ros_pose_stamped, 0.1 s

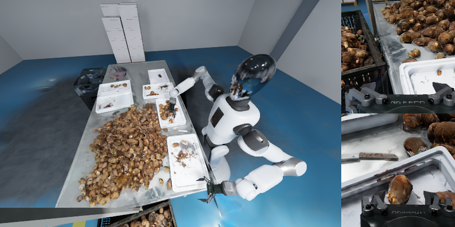R 331 -380 54, 23 47 -85, 91 -41 2, 70. L 305 331 142, 79 -22 -57, -26 -96 2, 102. Camera 501 427 1052, -14 -66 -74, -98 21 0
right_pose: {position: {x: 0.3310, y: -0.3797, z: 0.0539}, orientation: {x: -0.807, y: -0.525, z: -0.231, w: 0.141}}
right_gripper: {position: 0.0700}
left_pose: {position: {x: 0.3046, y: 0.3309, z: 0.1425}, orientation: {x: 0.878, y: -0.114, z: 0.461, w: 0.068}}
left_gripper: {position: 0.1018}

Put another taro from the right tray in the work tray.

right_pose: {position: {x: 0.3302, y: -0.3690, z: 0.0314}, orientation: {x: -0.807, y: -0.526, z: -0.225, w: 0.144}}
right_gripper: {position: 0.0689}
